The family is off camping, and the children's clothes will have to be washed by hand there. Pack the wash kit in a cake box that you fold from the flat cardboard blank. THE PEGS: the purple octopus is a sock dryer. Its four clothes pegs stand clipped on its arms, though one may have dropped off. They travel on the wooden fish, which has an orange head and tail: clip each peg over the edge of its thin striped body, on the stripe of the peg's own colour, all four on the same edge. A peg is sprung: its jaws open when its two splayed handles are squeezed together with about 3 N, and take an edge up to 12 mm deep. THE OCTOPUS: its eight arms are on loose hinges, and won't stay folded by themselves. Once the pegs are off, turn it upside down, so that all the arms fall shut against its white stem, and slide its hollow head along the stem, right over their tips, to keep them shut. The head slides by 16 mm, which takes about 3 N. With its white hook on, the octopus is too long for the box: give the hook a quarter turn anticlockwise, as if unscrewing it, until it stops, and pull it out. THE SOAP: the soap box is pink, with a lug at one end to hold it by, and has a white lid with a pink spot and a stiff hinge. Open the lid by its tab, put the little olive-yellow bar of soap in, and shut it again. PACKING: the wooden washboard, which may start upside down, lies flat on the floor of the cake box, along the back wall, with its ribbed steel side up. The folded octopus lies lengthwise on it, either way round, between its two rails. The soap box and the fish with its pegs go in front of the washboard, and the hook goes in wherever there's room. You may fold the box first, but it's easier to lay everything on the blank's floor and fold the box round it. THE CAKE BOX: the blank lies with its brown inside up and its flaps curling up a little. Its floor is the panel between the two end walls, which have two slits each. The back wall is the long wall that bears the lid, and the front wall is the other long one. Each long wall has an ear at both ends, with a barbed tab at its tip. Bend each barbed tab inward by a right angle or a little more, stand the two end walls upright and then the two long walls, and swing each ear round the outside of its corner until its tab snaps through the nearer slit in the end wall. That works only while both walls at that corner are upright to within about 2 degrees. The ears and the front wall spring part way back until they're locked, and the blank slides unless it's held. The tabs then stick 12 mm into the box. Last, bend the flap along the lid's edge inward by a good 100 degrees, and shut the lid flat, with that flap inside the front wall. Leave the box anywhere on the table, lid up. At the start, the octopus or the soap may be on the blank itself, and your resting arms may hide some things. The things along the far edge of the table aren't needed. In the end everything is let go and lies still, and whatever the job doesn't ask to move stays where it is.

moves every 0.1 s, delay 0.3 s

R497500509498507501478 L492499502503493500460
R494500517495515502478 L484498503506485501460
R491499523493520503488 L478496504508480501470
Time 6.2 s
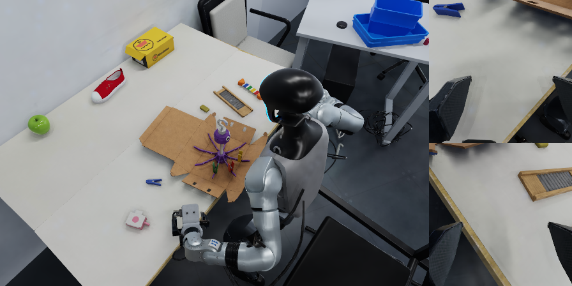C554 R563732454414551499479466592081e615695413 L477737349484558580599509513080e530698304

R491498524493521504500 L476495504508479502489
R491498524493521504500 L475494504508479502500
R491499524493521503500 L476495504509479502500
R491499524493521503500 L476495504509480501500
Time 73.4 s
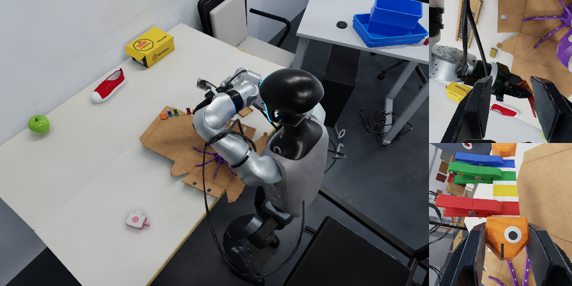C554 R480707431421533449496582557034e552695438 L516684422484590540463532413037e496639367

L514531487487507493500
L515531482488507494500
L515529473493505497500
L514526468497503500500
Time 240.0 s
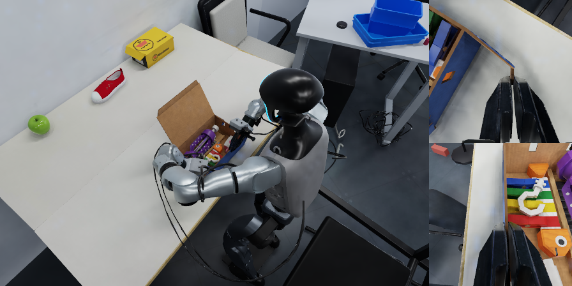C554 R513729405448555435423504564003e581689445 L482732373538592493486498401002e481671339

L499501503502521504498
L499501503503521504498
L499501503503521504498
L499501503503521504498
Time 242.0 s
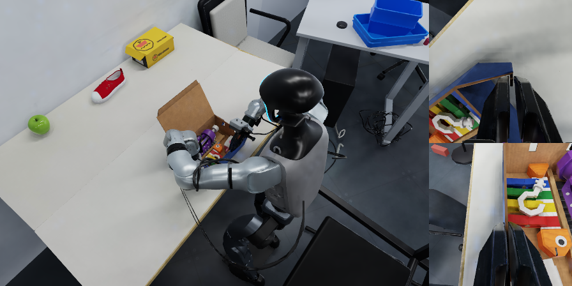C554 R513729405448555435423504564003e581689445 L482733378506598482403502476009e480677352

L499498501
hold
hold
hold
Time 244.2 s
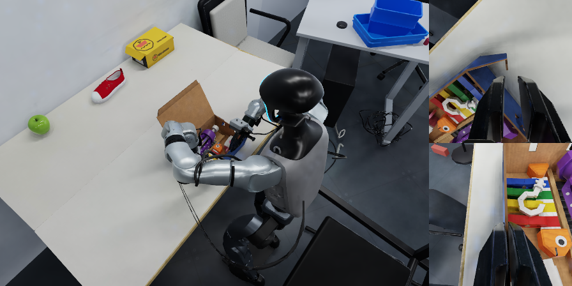C554 R513729405448555435423504564003e581689445 L481723378505598482403500475014e480667351

L505503502502478502508
L505502501502478503506
L505501502502478503508
L505501503502478503506
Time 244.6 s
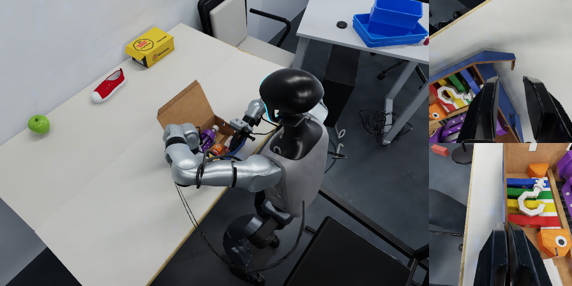C554 R513729405448555435423504564003e581689445 L483723378507599486412499453024e480664347

L504502503502478502509
L504502502502478502506
L504501502502478503508
L504501502502478503506
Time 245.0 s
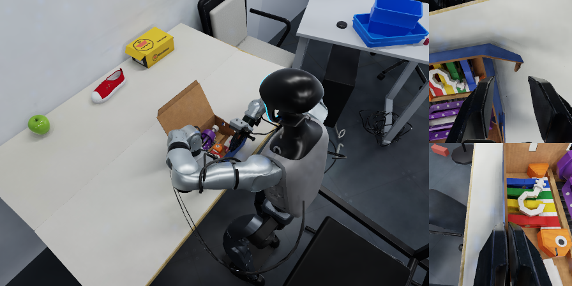C554 R513729405448555435423504564003e581689445 L484723379506599491428498431035e481662343

L504501502502478503509
L504501502502478503506
L504502502501478503508
L503502502501478503506
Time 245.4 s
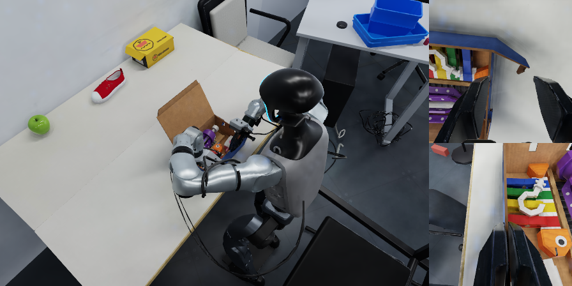C554 R513729405448555435423504564003e581689445 L486723379505600495449498414045e481662339

L503502501502478503509
L503501501502478503506
L502501501501486502500
L501501501501493501500
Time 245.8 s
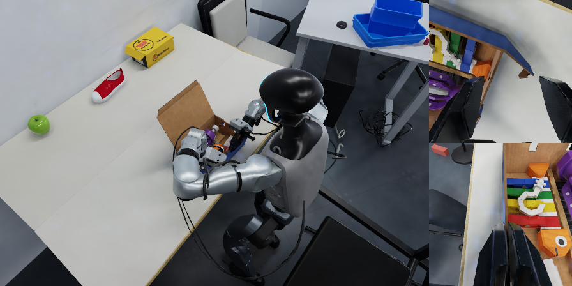C554 R513729405448555435423504564003e581689445 L487723380502600498473499404055e482661337

hold
hold
hold
hold
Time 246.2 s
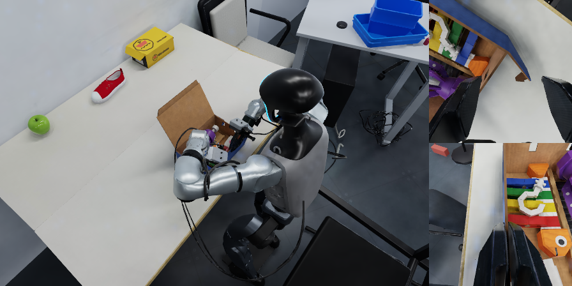C554 R513729405448555435423504564003e581689445 L488723380500600499489499401059e482661336

hold
hold
hold
hold
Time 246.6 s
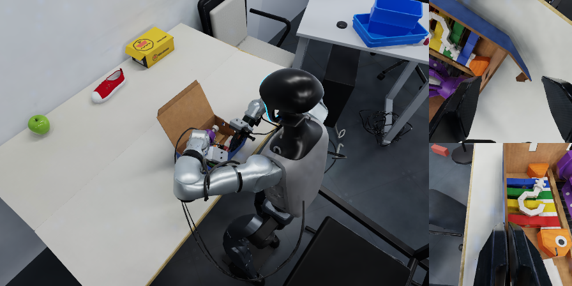C554 R513729405448555435423504564003e581689445 L488723380500600500489500401059e482661336

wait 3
L500507501499499500500
L501515503499497500500
L500513502
L498512500
L498512499
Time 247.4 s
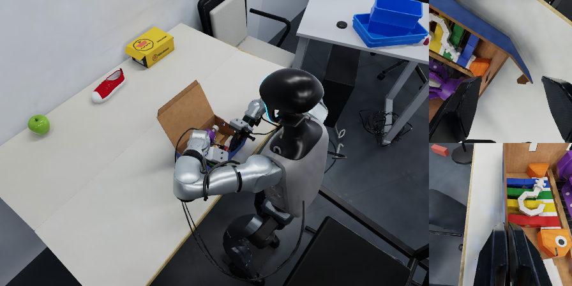C554 R513729405448555435423504564003e581689445 L488725381501600499489500401059e482662337

L499513498
L498508499
L498504500500506500490
L498502502500512500490
